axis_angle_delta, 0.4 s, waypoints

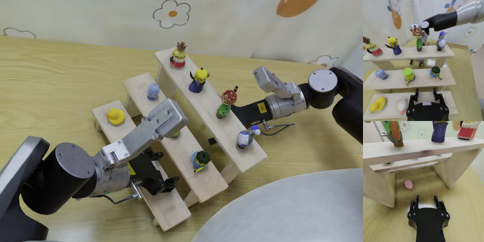R 413 -85 34, -8 87 -48, 100 9 1, 51. L 294 53 85, 33 -71 -62, -91 -42 0, 50. Camera 4 202 701, 52 -26 -81, -15 -96 22

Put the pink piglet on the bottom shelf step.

right position: 0.0 0.0 0.0; rotation: 0.52 0.21 -0.83 0.1; gripper: 5.1
left position: 2.7 -5.2 -4.8; rotation: 0.93 0.38 0.05 3.8; gripper: 5.1
